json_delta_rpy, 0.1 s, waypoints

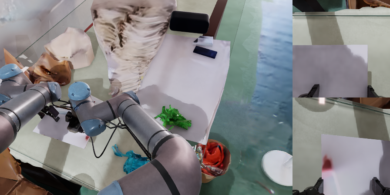R 388 378 82, -1 20 -98, -2 98 20, 87. L 395 556 84, -2 -21 -98, 7 98 -21, 88. Camera 7 -44 953, 59 17 -79, 28 -96 0

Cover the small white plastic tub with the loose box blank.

{"right": {"position": {"x": 50.0, "y": -10.6, "z": 1.0}, "rotation": {"roll": 0.1, "pitch": -0.1, "yaw": -1.3}, "grip": 0.99}, "left": {"position": {"x": 63.8, "y": -12.1, "z": 0.0}, "rotation": {"roll": 0.0, "pitch": 0.0, "yaw": -2.5}}}
